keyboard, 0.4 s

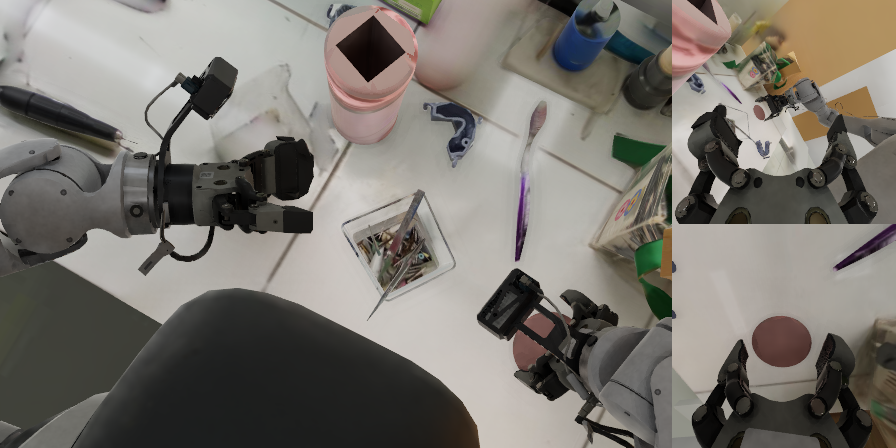R 239 1167 59, -24 95 20, 63 0 78, 98. L -17 943 186, 100 1 2, 2 -84 -54, 120. Camera 1183, 0 99 16, 100 0 0

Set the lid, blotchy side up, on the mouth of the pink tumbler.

R> f5 x38
